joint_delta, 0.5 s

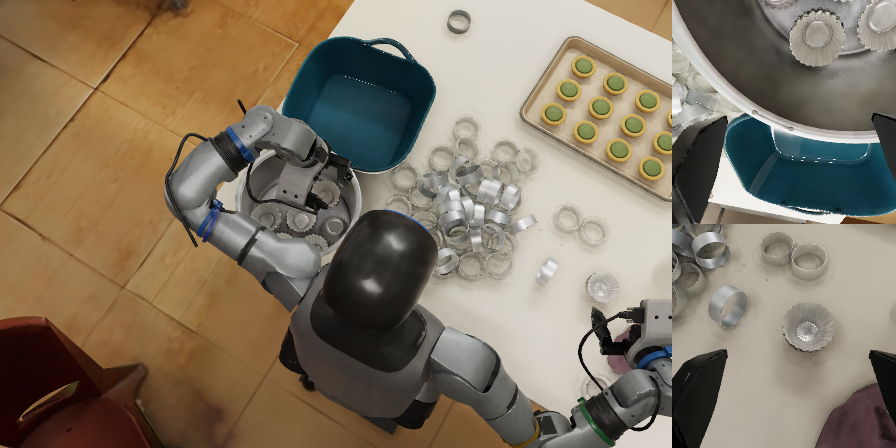R joints 5 -54 -49 -2 11 47 86, 220 -343 119, 67 41 -62, 47 -88 -7, 82. L joints -77 104 -52 -19 -10 -61 -79, 201 185 154, 22 -16 -96, 0 99 -17, 82. Camera -187 -41 1183, 29 15 -94, 47 -88 0

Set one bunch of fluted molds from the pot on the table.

L450529436492531398503500
